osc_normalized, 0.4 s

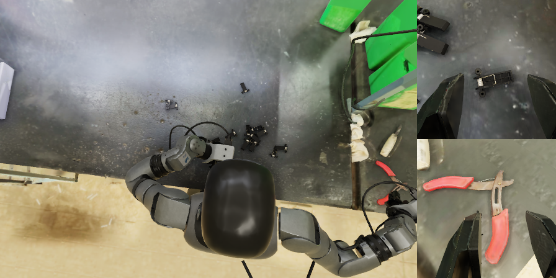R 116 -536 45, 55 -52 -65, -69 -72 -1, 39. L 164 13 29, -6 -71 -70, -100 7 2, 58. Camera 34 57 813, 24 4 -97, 13 -99 0

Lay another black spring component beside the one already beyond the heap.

[0.000, 0.000, 0.000, 0.000, 0.000, 0.000, -0.01, -0.004, -0.018, -0.108, 0.000, 0.000, 0.000, -0.46]
